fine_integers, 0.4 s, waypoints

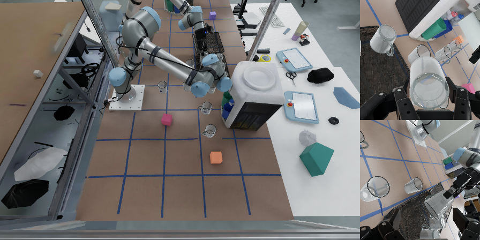R 574 -328 250, -23 85 -46, 37 52 77, 87. L 601 -143 214, 21 -76 -62, -47 -63 62, 61. Camera 432 -1123 1004, -2 48 -88, 100 0 -2
57391,-32775,25009,-3012,-23731,-13373,8717,60105,-14327,21411,22419,-4511,4996,6051

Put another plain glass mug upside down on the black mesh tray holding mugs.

58073,-37844,23142,-3669,-26349,-9999,8735,63970,-14370,18016,26371,-59,1892,2077
